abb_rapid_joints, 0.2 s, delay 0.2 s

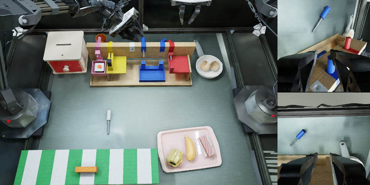R joints -55 24 -17 4 87 37, 355 -190 139, -12 1 -99, -3 -100 -1, 24. L joints 48 27 1 -57 47 -4, 303 8 105, -12 -73 -67, -2 -68 74, 24. Camera -289 26 770, 44 -1 -90, -2 -100 1
T_ROB_R: MoveAbsJ [-54.7,24.3,-16.9,4.3,86.8,37.4], vmax, fine, tool0;
T_ROB_R: g_MoveTo 23.6;
T_ROB_L: MoveAbsJ [48.2,27.0,1.0,-56.6,46.9,-4.4], vmax, fine, tool0;
T_ROB_L: g_MoveTo 24.1;

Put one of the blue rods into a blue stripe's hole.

T_ROB_R: MoveAbsJ [-51.6,28.4,-18.3,3.7,81.9,55.0], vmax, fine, tool0;
T_ROB_R: g_MoveTo 31.7;
T_ROB_L: MoveAbsJ [50.5,26.4,-2.9,-53.5,50.5,-7.9], vmax, fine, tool0;
T_ROB_L: g_MoveTo 22.8;
